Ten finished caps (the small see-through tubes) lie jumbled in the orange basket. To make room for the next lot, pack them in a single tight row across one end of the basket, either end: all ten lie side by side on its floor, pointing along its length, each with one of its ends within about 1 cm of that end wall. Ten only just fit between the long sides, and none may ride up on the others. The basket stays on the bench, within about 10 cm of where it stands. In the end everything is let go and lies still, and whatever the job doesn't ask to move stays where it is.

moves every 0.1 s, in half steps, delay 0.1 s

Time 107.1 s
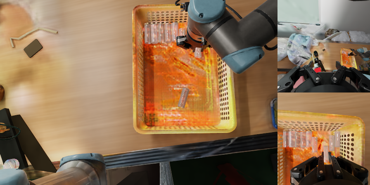C578 R517721319500600500600500503020 L377550242496588547599496516087

R505504532
R500500500
R500500500
hold
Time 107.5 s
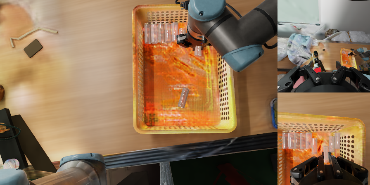C578 R517721321500600500600500503020 L377550242496588547599496516087

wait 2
R501500503
R500500504
R500500512
R501500519
R501500523
R502502522500500500514
R502502517500500500514
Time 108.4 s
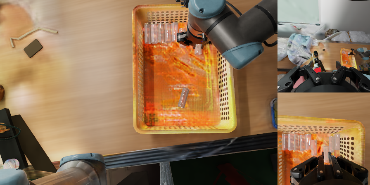C578 R517721322500600500600500503020 L377550242496588547599496516087

R500502512500500500514
R501502507500500500514
R501496503500500500514
R500488500
